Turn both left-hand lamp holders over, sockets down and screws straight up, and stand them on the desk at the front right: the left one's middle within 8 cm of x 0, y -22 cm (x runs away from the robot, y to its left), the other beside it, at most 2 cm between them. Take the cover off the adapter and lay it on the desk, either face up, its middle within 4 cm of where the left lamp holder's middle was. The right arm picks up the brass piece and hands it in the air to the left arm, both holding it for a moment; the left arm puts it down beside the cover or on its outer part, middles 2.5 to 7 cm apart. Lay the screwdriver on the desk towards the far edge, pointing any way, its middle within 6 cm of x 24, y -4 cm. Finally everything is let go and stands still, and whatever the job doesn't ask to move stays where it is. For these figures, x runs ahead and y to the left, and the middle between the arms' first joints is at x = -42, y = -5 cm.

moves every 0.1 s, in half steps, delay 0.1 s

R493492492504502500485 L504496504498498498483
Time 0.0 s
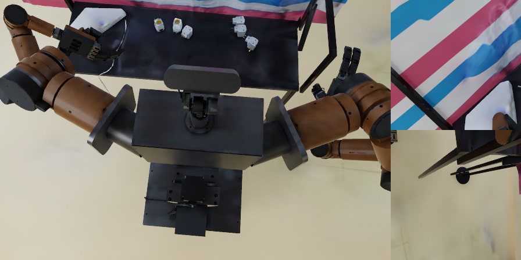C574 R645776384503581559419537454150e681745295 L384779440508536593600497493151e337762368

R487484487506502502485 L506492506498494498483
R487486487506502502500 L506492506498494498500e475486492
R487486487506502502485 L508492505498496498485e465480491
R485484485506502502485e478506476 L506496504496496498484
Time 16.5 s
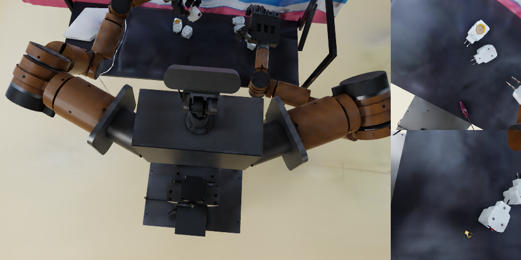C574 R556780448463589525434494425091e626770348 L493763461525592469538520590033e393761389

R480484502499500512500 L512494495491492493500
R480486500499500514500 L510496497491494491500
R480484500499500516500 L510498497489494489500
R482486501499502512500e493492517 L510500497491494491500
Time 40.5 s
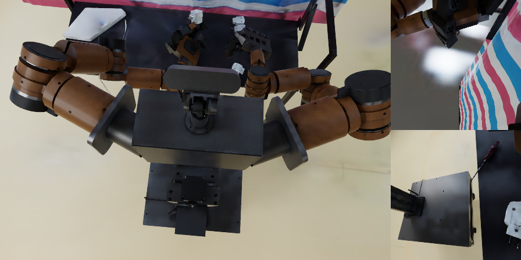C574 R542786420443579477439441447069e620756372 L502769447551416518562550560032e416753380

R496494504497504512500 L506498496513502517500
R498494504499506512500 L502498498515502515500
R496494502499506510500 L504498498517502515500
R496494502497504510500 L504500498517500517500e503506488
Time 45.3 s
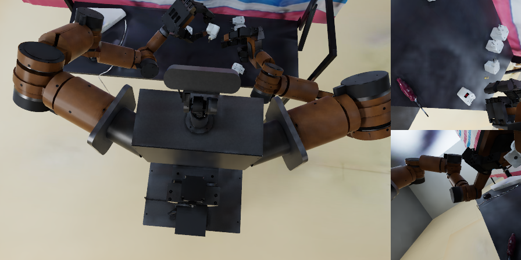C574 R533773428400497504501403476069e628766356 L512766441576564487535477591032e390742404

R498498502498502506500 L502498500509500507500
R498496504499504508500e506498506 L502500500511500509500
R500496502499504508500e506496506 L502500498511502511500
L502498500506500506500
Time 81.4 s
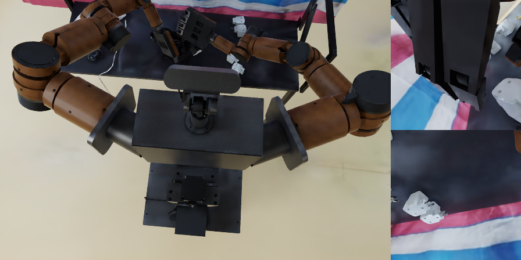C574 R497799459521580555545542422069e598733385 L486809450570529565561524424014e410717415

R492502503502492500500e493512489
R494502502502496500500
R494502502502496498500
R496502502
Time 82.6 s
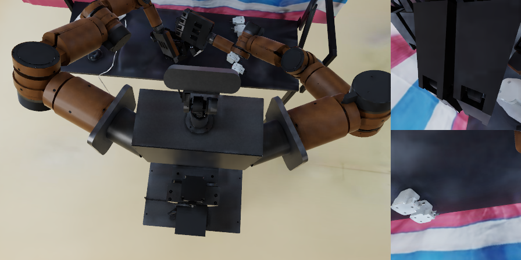C574 R495801460519579558550543425069e593736381 L486809450570529565561524424014e410717415

R498504500
R498506500
R498504500
R500504502
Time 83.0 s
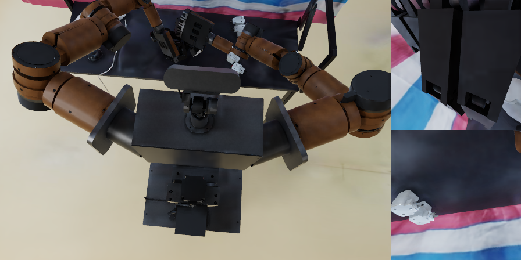C574 R494802460519580558550543425069e592738378 L486809450570529565561524424014e410717415

hold
hold
hold
hold
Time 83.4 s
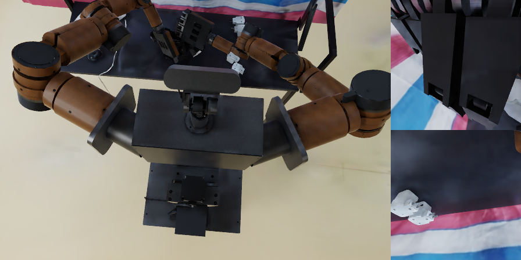C574 R495803461519579558550543425069e591739376 L486809450570529565561524424014e410717415

R498502500500500502485 Le494512500
R498504502500500504485 Le492512501
hold
hold
R498498498500500500484
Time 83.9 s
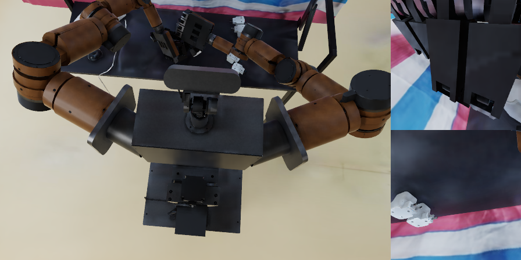C574 R495804461518580558550544425054e589741373 L486809450570529565561524424014e409718415

R496498498500500500484
hold
hold
hold
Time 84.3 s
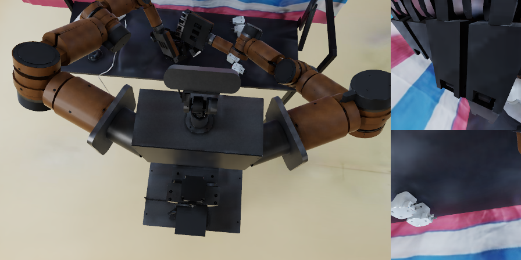C574 R494803461518579558550544425038e589741373 L486809450570529565561524424013e409718415

R500498498
R500496498
hold
R502496500
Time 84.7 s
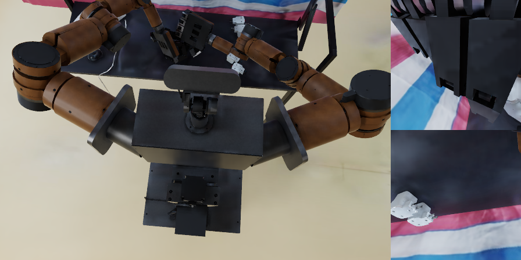C574 R494803460518579558550544425038e590740375 L486809450570529565561524424013e409718415

R502496500
R500496500
hold
R502496500
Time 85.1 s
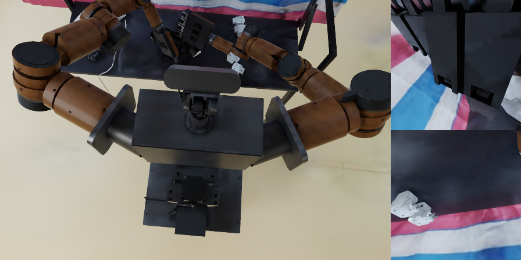C574 R494802460518580558550544425038e592739377 L486808450570529565561524424013e409718415

R502496500
R502492498
R502488498
R510470493
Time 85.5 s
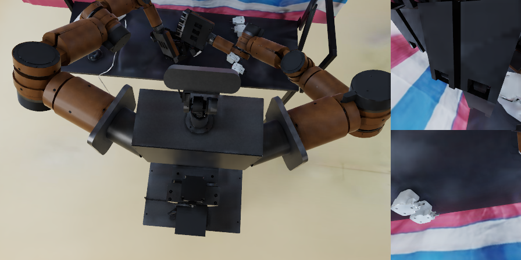C574 R495801460518579558550544425038e595737380 L486809450570529565561524424014e409718415

R515454489
R512472497
R502496500
hold
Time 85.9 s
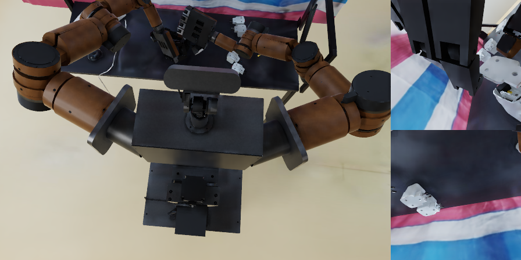C574 R496794458517579558550544425038e603734386 L486809450570529565561524424014e409718415

hold
R500500502
R500498506
R501496512 L500500502496496496500e484524499
R501494516 L500500504493492492500e478532500
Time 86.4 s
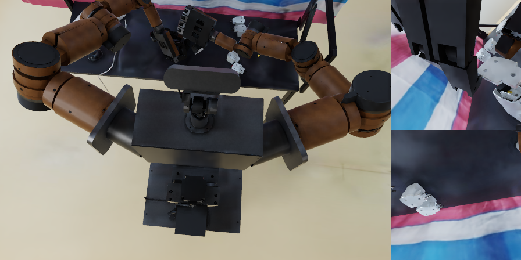C574 R497794459517580558549544425038e603734386 L486808450569529566562523425013e408719415

R499490516498502502500 L498504506491488491500
R499490514496502504500 L498502506489486491500
R501492508489506509500 L498502506489486489500
R502492504481510516500 L499502508491486489500e475536494
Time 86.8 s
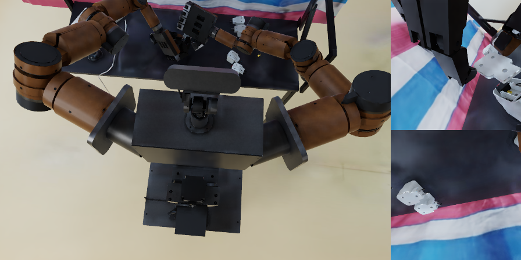C574 R496792462516582555547543423038e602733386 L486808452565529570570513430013e405724414

R504494498477510520500e516518495 L499502508491488489500e482526495
R504494496476510522500e518520495 L499502508489488487500
R502494496472512524500 L497500508487494489500
R504494498474512522500 L493502509489500491500
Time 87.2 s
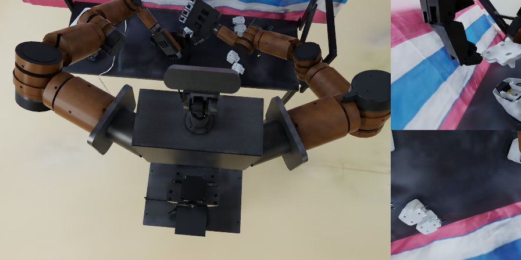C574 R497791461506592538534534412038e605735386 L487808454561528574577500436013e402727414

R504494498473512520500 L491508509491502493500
R504494496473512520500 L490508503494500494500
R502496498485508513500 L492510503494504498500
R502498498485508513500 L498506504496504500530e520500496
